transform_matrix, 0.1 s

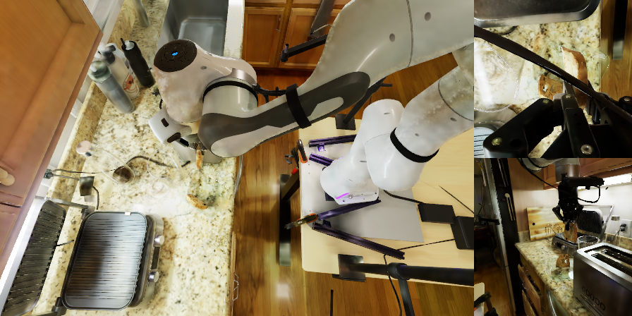R 511 26 269, 4 -1 -100, -100 9 -4, 14. Camera 380 305 859, 3 -40 -91, -100 -8 0
matrix: -0.086 -0.996 0.040 0.511 -0.996 0.086 -0.011 0.026 0.007 -0.040 -0.999 0.269; gripper: 0.014

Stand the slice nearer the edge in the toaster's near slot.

matrix: -0.035 -0.999 0.006 0.522 -0.999 0.035 -0.001 -0.019 0.001 -0.007 -1.000 0.279
